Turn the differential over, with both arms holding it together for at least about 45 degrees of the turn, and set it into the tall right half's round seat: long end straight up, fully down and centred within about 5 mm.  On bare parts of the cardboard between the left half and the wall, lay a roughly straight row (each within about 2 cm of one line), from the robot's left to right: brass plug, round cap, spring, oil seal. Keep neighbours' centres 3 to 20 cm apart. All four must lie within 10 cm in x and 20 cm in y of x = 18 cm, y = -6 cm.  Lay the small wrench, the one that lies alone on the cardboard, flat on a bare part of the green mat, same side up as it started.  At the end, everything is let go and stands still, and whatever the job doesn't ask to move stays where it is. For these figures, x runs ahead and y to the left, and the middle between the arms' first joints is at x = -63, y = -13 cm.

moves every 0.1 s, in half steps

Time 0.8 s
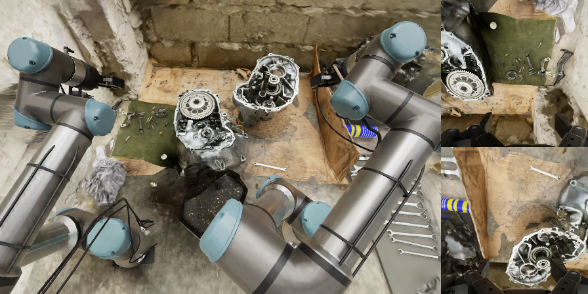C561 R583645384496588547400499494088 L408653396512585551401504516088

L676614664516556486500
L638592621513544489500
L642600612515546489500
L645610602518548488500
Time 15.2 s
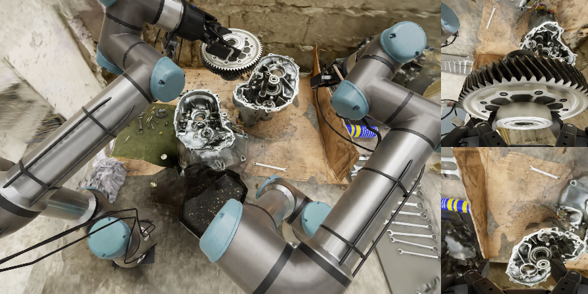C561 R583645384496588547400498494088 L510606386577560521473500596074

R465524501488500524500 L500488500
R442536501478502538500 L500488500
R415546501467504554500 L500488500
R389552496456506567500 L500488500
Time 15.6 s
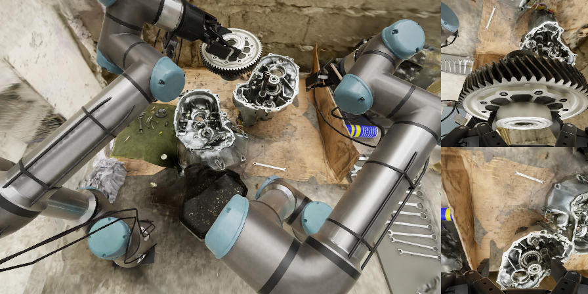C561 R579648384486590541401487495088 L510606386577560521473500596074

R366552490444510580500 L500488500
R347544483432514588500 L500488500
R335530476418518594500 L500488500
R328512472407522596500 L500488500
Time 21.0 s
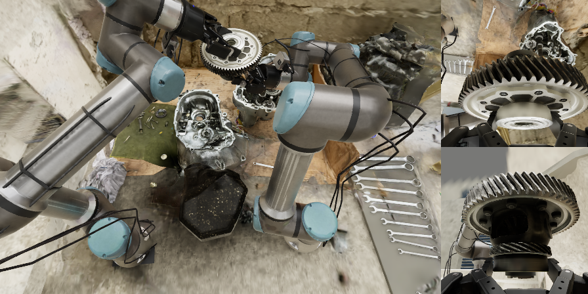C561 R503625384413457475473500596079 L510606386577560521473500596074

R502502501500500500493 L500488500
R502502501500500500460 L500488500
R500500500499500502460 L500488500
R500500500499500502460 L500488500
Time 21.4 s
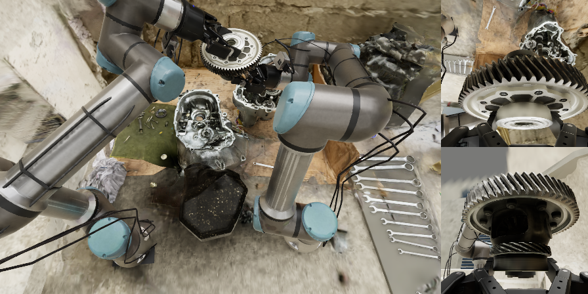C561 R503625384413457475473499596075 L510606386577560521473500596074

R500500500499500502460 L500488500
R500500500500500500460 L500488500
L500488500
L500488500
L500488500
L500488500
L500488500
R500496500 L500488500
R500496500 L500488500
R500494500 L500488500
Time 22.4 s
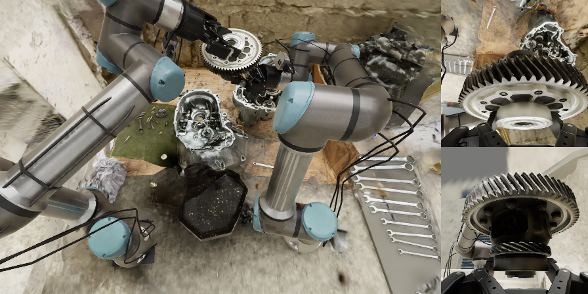C561 R503625384413457475473500596075 L510606386577560521473500596074

R500496500 L500488500
R500496500 L500488500
R500496500 L500488500
L500488500
L500490500
L500490500
L500490500
L500492500
L500492500
L500492500
L500494500
L500494500
L500496500
R499502502504502501490 L501496498504502499490
R501500504506504500490 L501496498508504500490
R502500509515506500490 L503496497515508500490
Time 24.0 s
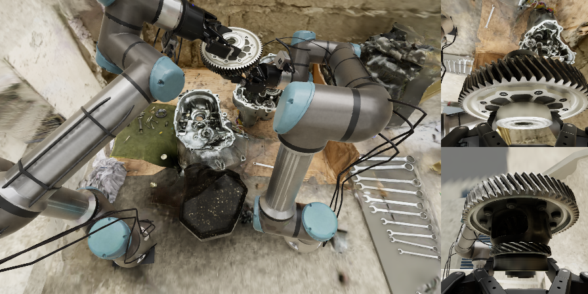C561 R503625384413457475473499596075 L510605386578559522474499596074

R503500511521510499490 L503498497521510499490
R504500516527512499490 L503498495529512499490
R505498520533516498490 L504498493535514499490
R506496524544518499490 L502500492544518499490
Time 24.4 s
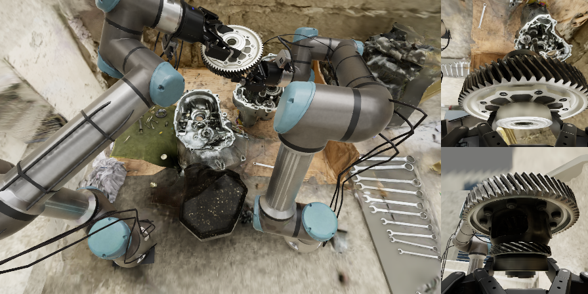C561 R504624386412460475478489597075 L511604385579557524479489597074

R509494529550522497490 L503500490550520499490
R500500500500500500490 L500500500500500500490
R500500500500500500490 L500500500500500500490
R498500493489496501490 L495496511492496500490
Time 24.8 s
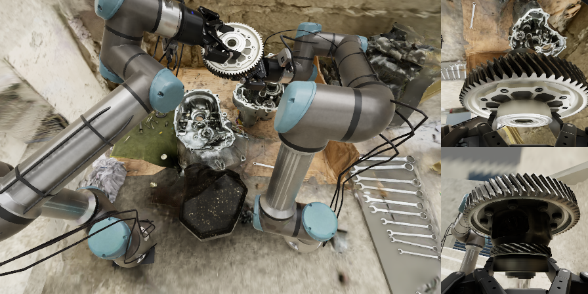C561 R504624388410463475482479596075 L511604385580554526481481596074

R499500496492496500490 L493492519492496500490
L491490529
R500500500 L492490525
R499500502 L493494519
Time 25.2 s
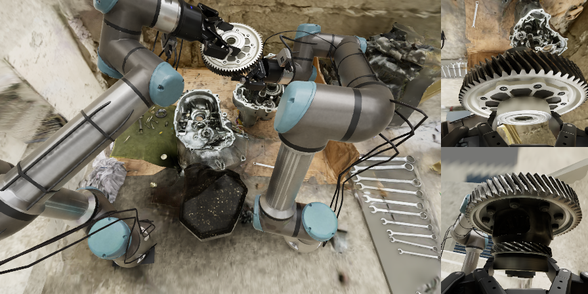C561 R504624388411462476481482597075 L510603386580555525480485597074

R495500511 L495498511
R495500511 L497500510
R495500513 L498500506
R495500511 L499500502
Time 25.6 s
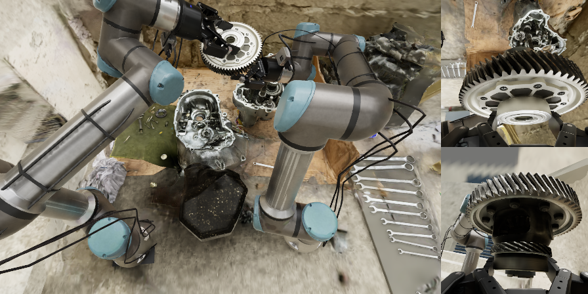C561 R503624389411462475480482596075 L510603387580555525480485597074

R496500509 L498496508
R496500507 L496494515
R499500504 L495494517
L496494515
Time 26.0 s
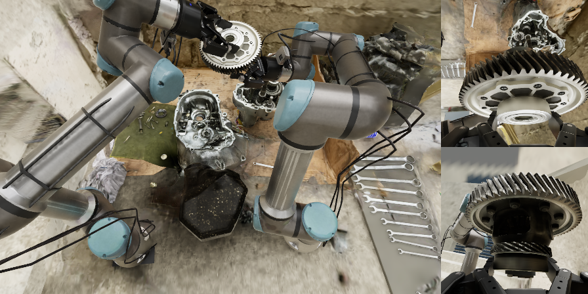C561 R503624389411462475481482596075 L510602388579555525480485597074

L497496512
L497496510
L498498508
L498498508
L498498508
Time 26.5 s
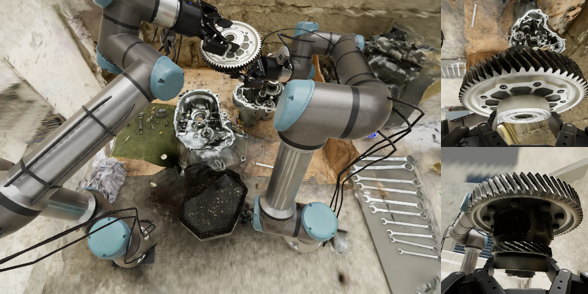C561 R503624390411462475481483597075 L510602388580555525480485597074

L496500507
L496500507
L497500505
L497500505
R501498498 L498500506
R499496498 L498500506
R499496498 L498500506
R498494499 L498500506
R498494499 L498502506
R499496498 L498502506
R501496498 L498504506
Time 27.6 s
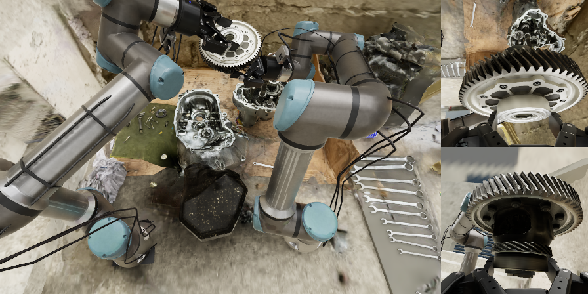C561 R503624390411463475481482597075 L509601389580555525480485597074

L498504506
L498504506
L498504506
L498504506
L498504506
L498504506
L498504506
L498504506
L498504506
L498504506
L498504506
L498504506
R501498498 L498504506
R500496500 L498504506
L498504506
L498504506
L498504506
L499506504
L499506504
L499506504
L499506504
L499506504
L499506504
L499506504
L499506504
L499506504
L499506504
L499506504
L499506504
L499506504
L499506504
L499506504
L499506504
L499506504
L499504502
L499504502
L499504502
L499504502
L499504502
L499504502
L499504502
L499504502
L499504502
L499504502
L499504502
L499504502
L499504502
L499504502
L499504502
L499504502
L499504502
L499504502
L500504500
hold
hold
L500502500
L501502498
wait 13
L500500500
hold
hold
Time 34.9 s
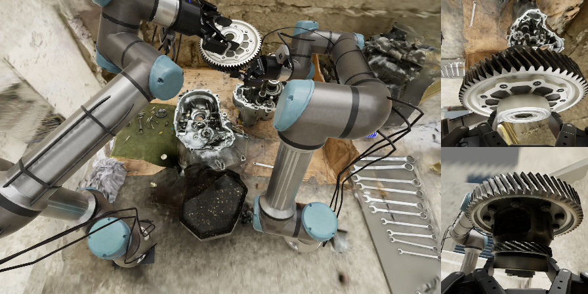C561 R503624390411462475480482596075 L509601388580555526480485597074

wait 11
R499500502504502501490 L502500499504502501490
R501500504506504500490 L502498499508504500490
R502498509513506499490 L503498497515508500490
R503498513519510499490 L503498495521510499490
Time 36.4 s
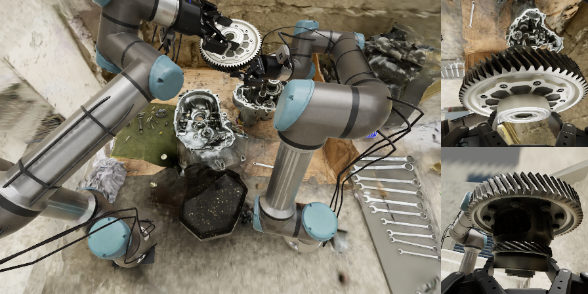C561 R503623390411463475482480596075 L510601388580554526481482597074

R504498517525512498490 L502500492530514497490
R503498521532514498490 L503500490536516497490
R506496526540516496490 L503500488544518497490
R506496531549518496490 L504500486552520497490
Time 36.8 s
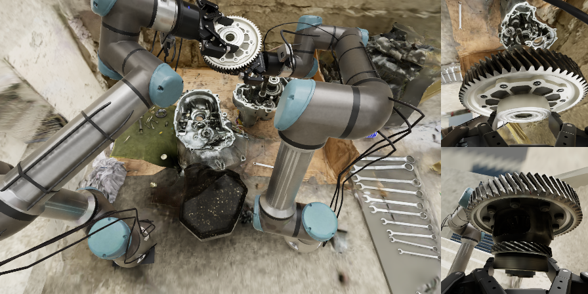C561 R504623393409466476487468594075 L510601387582550528487469594074

R508494533555520496490 L504502485556520498490
R508492533559520497490 L504504485561520497490
R510490534561520497490 L504506485563518498490
R510488534561518497490 L504508486563518498490
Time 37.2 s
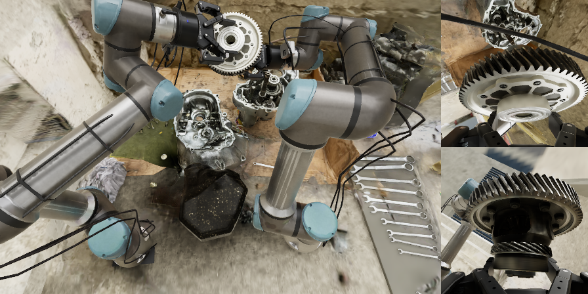C561 R505622397407473476494447585075 L510601386585542532494448585074

R510486534561516497490 L503510488563516498490
R510484534563516498490 L501510488565516496490
R510482532563514498490 L501512490565514496490
R510482532563514498490 L503514490565514496490
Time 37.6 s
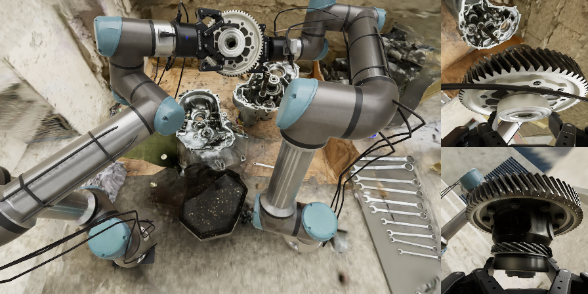C561 R506620401405480477498427569075 L511603384588532536498427569074

R511480530563512498490 L502516492565512498490
R509480527563512498490 L502516494565510498490
R509478527565510498490 L503518497565508498490
R510478525565510498490 L502520499565508498490
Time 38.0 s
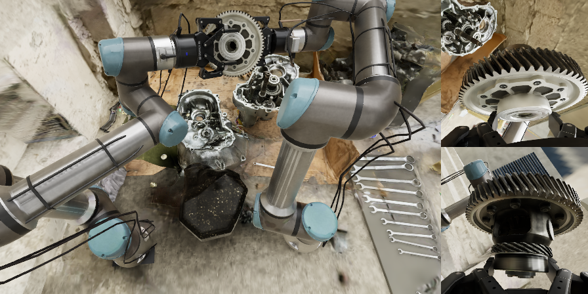C561 R508617404404487477501412547075 L511605383590522539501412547074

R510476525565508496490 L504520501565506496490
R509476523565508496490 L504520501565504496490
R509474521565506496490 L503522503567504497490
R507474520566504499490 L503522505567502497490
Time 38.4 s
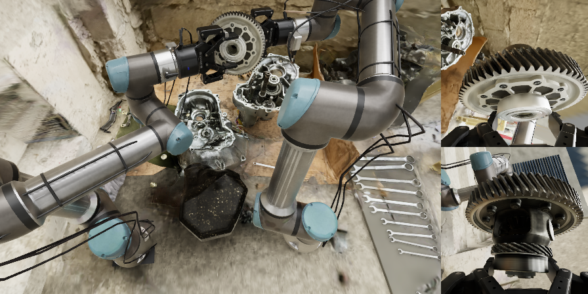C561 R509614406403493478501403526075 L512607383591511540501403526074

R506474518566502499490 L504522507566500499490
R506474516566502499490 L504522509566500499490
R507474514565500498490 L505522512565498498490
R505474512565500498490 L505522514565496498490
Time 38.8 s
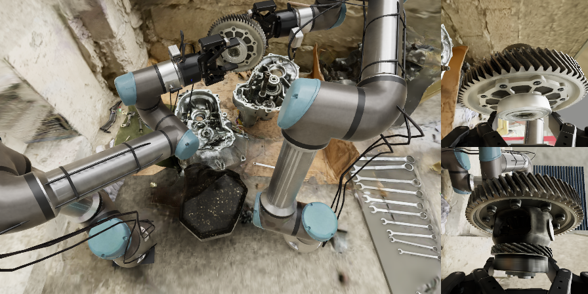C561 R510611408403500478500400499075 L513610384591500541500400499074

R505474512565498498490 L506522516565496496490
R504474509565496498490 L506522516565494496490
R504474507565494498490 L506522518567494497490
R505474505565494496490 L505520520567492497490
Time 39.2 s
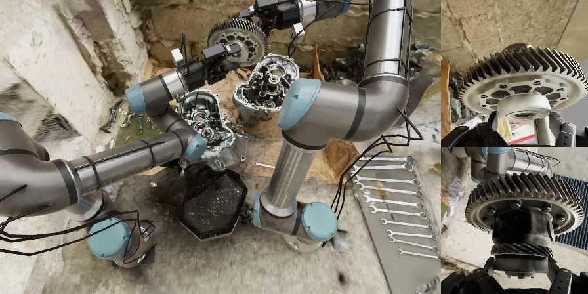C561 R510608410403506478500404472075 L514613386590488541500404473074

R503474503565492496490 L507520522567492497490
R503474503565492498490 L506518524565490496490
R502476501565490498490 L507518527565488496490
R502476501565490498490 L507516527565488498490
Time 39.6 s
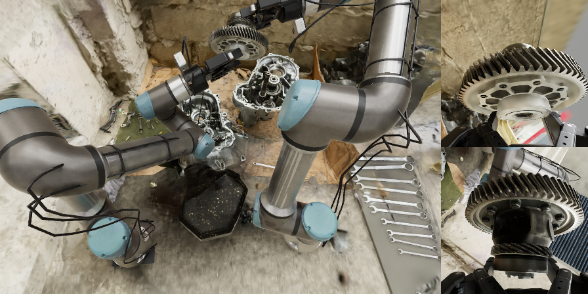C561 R511604410404514477501417445075 L515617389589475539500417445074

R501478498565488498490 L509516529565486498490
R501478496565486498490 L509514529565486498490
R501480496565486498490 L510512532563484496490
R501480496563484498490 L510512534563482496490
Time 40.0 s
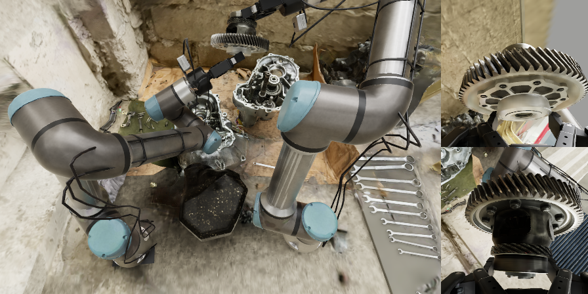C561 R511601409405521477504434425075 L517619393587465536504434425074

R502482494561484497490 L510510534561482495490
R502484494559484497490 L508508533559482497490
R501488496548486498490 L506506526548484498490
R501490496544486499490 L506504526544484497490
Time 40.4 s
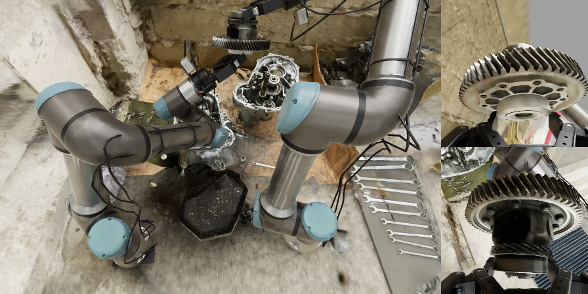C561 R512599408407528476509454412075 L518620396584456532509453412074

R501492496540486498490 L504504524540486498490
R501492496538488497490 L504502524538486497490
R501494498530490497490 L503502519532488498490
R501496498529490499490 L504500517530490497490
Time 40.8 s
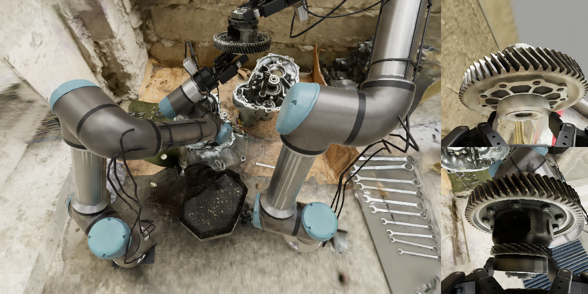C561 R512599407408532476513467406075 L519620399582450529513467407074

R501496498527490499490 L502500517527490499490
R501496498525490498490 L502500517525490498490
R501496498525492498490 L502500515525490498490
R501498498523492500490 L502500515523490498490
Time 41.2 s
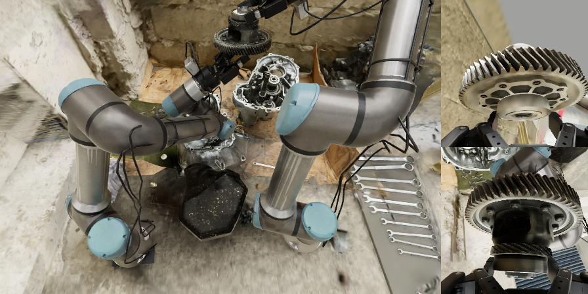C561 R512598407410535476517477404075 L520621401580447527517477404074

R500498500521492499490 L501500513521490497490
R500498500518492501490 L501498513519490499490
R500498500518494501490 L501498513517492498490
R500498500516494500490 L499498510517492498490
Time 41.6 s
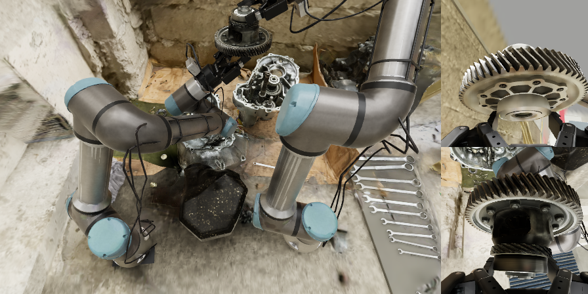C561 R512598406411537475520484403075 L520621402579445526520484403074

R499500502515496500490 L499500510515494500490
R498498501515496500490 L500498508515494500490
R498500501511496499490 L500498508513494499490
R499500502511496499490 L500498508511494499490
